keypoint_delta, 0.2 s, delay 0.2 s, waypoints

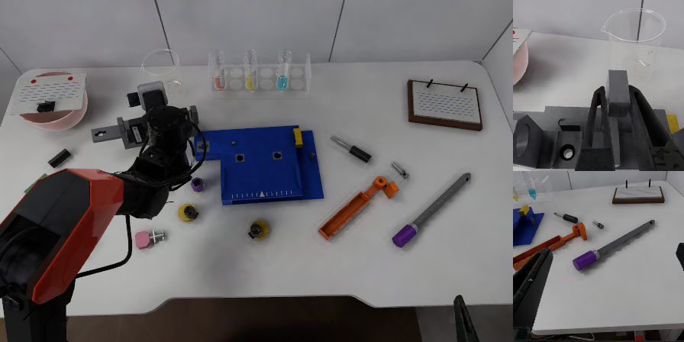R 346 549 65, 0 5 100, 100 4 0, 94. L -199 569 437, -33 21 92, 94 8 33, 15. Camera 696, 0 89 46, 100 0 0

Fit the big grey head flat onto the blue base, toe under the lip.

L577473479511488503537492516
